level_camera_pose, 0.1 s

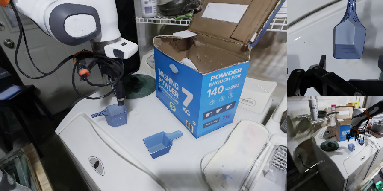R -119 330 473, 0 100 2, -36 -2 93, 88. Camera 441, -5 57 82, 100 9 0
R470582368500600502464498593088

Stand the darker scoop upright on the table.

R467582367500600501467499594088
